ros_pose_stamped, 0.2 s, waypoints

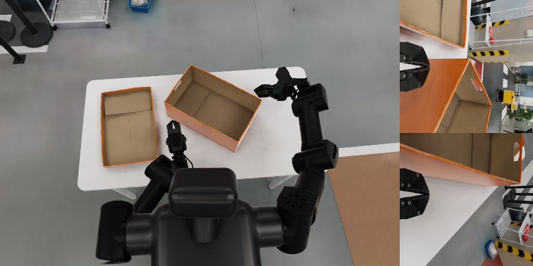R 630 -298 104, 39 65 -66, 86 -51 0, 0. L 486 114 96, 90 15 -40, 16 -99 0, 0. Camera -6 9 1218, 36 -2 -93, -5 -100 0
right_pose: {position: {x: 0.6303, y: -0.2978, z: 0.1037}, orientation: {x: -0.792, y: -0.449, z: -0.362, w: 0.202}}
right_gripper: {position: 0.0000}
left_pose: {position: {x: 0.4863, y: 0.1140, z: 0.0962}, orientation: {x: -0.835, y: -0.069, z: -0.545, w: 0.045}}
left_gripper: {position: 0.0000}

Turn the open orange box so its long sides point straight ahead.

right_pose: {position: {x: 0.6339, y: -0.2932, z: 0.0983}, orientation: {x: -0.790, y: -0.456, z: -0.354, w: 0.205}}
left_pose: {position: {x: 0.4864, y: 0.1128, z: 0.0954}, orientation: {x: -0.834, y: -0.067, z: -0.545, w: 0.045}}
